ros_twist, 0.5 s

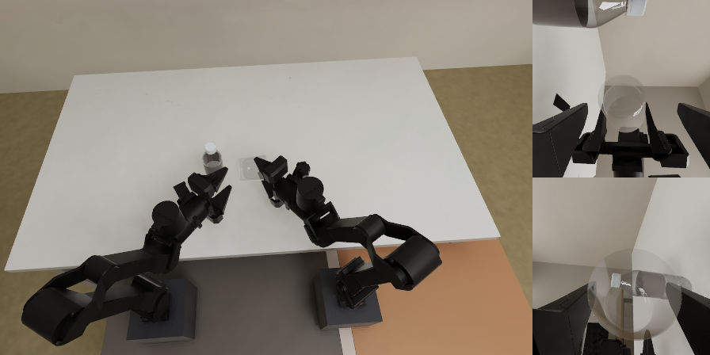R 307 -35 161, 78 63 -6, 1 -11 -99, 63. L 272 53 166, 76 -65 -1, 1 0 100, 86. Camera -133 -32 856, 51 -2 -86, -7 -100 -1

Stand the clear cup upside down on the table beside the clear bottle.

right_twist: {linear: {x: 0.012, y: 0.008, z: 0.009}, angular: {x: 0.14, y: 0.04, z: 0.00}}
right_gripper: {position: 0.056}
left_twist: {linear: {x: 0.001, y: 0.000, z: 0.000}, angular: {x: 0.01, y: -0.01, z: 0.01}}
left_gripper: {position: 0.086}
